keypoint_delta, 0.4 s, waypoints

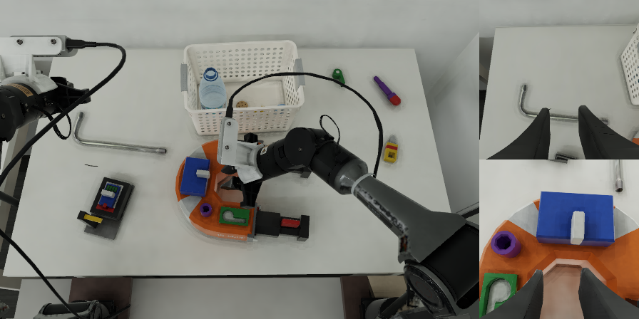R -14 720 259, -59 81 6, 8 -1 100, 26. L -296 550 355, 0 75 66, 100 -1 1, 21. Camera 856, 1 92 39, 100 -1 0

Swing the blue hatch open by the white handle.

R490507512471476511472476502 L500500500505500500496500500
